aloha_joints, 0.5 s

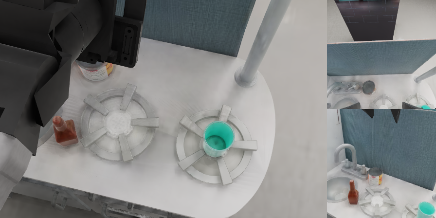R joints 1 73 72 -41 0 0, 341 4 307, 74 2 -67, 2 -100 0, 74. Camera 106 -139 820, 29 8 -95, 27 -96 0
[0.012, 1.278, 1.262, -0.716, -0.007, -0.006, 1.00]

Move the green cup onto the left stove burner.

[-0.214, 1.225, 1.072, -0.641, -0.142, -0.142, 1.00]
